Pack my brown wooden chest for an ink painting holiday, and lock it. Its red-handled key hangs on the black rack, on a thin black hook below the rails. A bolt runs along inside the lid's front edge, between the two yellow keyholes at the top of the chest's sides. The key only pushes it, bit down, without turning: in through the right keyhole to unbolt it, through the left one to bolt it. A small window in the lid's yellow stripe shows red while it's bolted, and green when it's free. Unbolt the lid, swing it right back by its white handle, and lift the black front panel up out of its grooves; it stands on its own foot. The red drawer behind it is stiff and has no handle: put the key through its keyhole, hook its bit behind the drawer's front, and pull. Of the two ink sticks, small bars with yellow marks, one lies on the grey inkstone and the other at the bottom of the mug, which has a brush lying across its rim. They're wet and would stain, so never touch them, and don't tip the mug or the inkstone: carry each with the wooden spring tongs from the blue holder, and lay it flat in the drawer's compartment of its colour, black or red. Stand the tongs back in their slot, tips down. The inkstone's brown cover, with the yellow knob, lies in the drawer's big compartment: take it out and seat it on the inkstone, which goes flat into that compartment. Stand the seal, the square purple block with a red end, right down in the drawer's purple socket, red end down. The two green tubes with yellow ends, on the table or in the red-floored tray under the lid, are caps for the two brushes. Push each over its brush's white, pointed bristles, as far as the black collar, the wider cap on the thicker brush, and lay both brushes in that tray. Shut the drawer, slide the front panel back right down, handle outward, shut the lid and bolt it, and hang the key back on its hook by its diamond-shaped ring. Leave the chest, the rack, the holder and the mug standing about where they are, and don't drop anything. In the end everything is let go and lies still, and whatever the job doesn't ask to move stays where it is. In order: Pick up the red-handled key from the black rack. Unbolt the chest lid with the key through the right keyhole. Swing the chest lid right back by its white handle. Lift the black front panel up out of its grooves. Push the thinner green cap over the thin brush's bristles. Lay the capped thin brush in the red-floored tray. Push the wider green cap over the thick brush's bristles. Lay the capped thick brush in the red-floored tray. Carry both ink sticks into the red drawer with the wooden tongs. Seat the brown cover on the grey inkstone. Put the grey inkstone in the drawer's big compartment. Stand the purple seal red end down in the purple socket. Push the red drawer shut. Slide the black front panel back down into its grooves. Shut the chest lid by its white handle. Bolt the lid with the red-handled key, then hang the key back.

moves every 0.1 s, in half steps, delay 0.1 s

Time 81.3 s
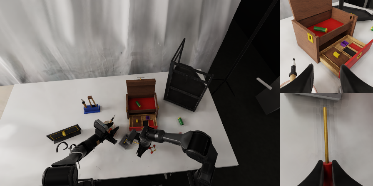C555 R500757331497600504538497592013 L461730354561538569575499434038

R489502487488450501490
R489502485490450503490
R489502485490452505490
R487500487490452505490
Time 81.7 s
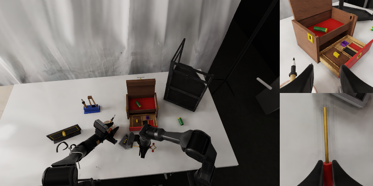C555 R498757329496600499511502599013 L461730354561538569575499434038

R487500487490452505490
R487500487490452507490
R485500487489452509490
R485498487491452509490
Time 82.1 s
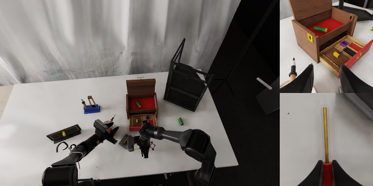C555 R497757328493600493485506599013 L461730354561538569575499434038

R485498487491452511490
R485498487491452511490
R485498487491452513490
R483496487491452513490
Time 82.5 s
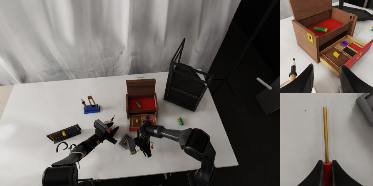C555 R495756326490599487459508591013 L461730354561538569575499434038

R483496487493452514490
R483494489493452516490
R483494489493452518490
R485506489493458516490
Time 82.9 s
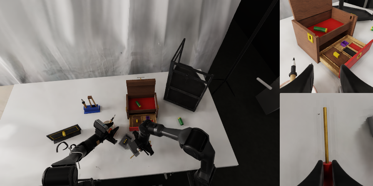C555 R494755325487597481435506576013 L461730354561538569575499434038

R485518489495464514490
R489530491495478510490
R490534495496488506490
R492536495
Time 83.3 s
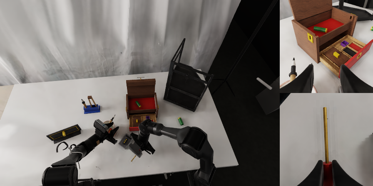C555 R492758324485596478424503565013 L461730354561538569575499434038

R494526496
R496522496
R496522496
R496524496
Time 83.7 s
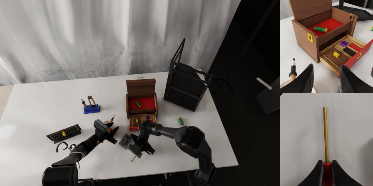C555 R492761324485596477423503564013 L461730354561538569575499434038

R496526496
R496526496
R496520496
R496514496
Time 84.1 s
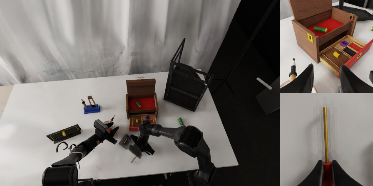C555 R492764324485596477423503564013 L461730354561538569575499434038

R496510496
R496508496
R498506496
hold
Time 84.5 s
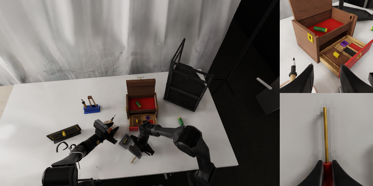C555 R492765324484596476424503564013 L461730354561538569575499434038

hold
hold
hold
R500500502500500500514
R500500502500500500514
